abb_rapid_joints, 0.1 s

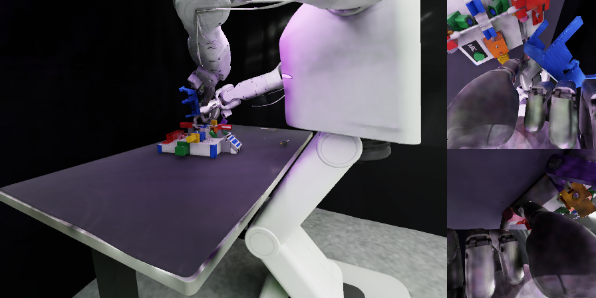R joints 64 -25 21 43 -111 9 22, 582 -123 53, -7 50 -87, -99 -16 -1, 15, tips -36 -84 195, -34 -105 195, -18 -75 99, 1 -78 90, 19 -87 80. L joints 97 -33 -21 96 -128 5 -18, 510 -26 179, 51 -11 -85, 58 -68 44, 17, tips -41 83 194, -40 109 195, -17 75 101, 3 76 93, 21 82 84. Camera -30 775 243, 47 -85 -26, -88 -48 0
T_ROB_R: MoveAbsJ [64.3,-25.1,21.4,43.3,-111.1,9.0,22.1], vmax, fine, tool0;
T_ROB_R: g_MoveTo 15.2;
T_ROB_R: Set_thumb [-35.7,-83.5,195.4];
T_ROB_R: Set_index [-33.6,-104.9,194.9];
T_ROB_R: Set_middle [-17.5,-74.6,98.9];
T_ROB_R: Set_ring [1.1,-78.3,90.5];
T_ROB_R: Set_little [19.4,-86.6,80.0];
T_ROB_L: MoveAbsJ [96.5,-32.7,-20.9,96.4,-128.2,4.9,-18.1], vmax, fine, tool0;
T_ROB_L: g_MoveTo 17.3;
T_ROB_L: Set_thumb [-41.0,83.0,194.4];
T_ROB_L: Set_index [-40.4,109.4,195.5];
T_ROB_L: Set_middle [-16.6,74.8,100.8];
T_ROB_L: Set_ring [2.7,75.8,92.7];
T_ROB_L: Set_little [20.6,82.5,84.2];

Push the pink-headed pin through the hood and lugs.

T_ROB_R: MoveAbsJ [64.1,-25.3,21.5,43.9,-111.0,9.1,21.6], vmax, fine, tool0;
T_ROB_R: g_MoveTo 0.0;
T_ROB_R: Set_thumb [-35.9,-83.1,195.6];
T_ROB_R: Set_index [-33.5,-104.7,194.8];
T_ROB_L: g_MoveTo 0.4;
T_ROB_L: Set_thumb [-41.1,82.6,194.5];
T_ROB_L: Set_index [-40.2,108.9,195.2];
T_ROB_L: Set_ring [2.8,75.7,92.8];
